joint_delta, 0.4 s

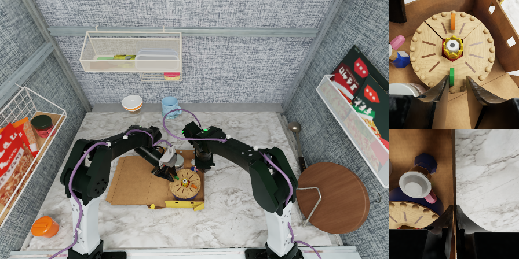R joints 37 117 92 -56 12 38, 328 -74 69, 26 -7 -96, -5 -100 6, 4. L joints -22 121 86 -67 59 100, 289 55 76, -41 -76 -51, -89 46 4, 23. Camera -76 -17 806, 65 -2 -76, -2 -100 1

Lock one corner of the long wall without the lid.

R500500500500500500496 L490434488528518438501
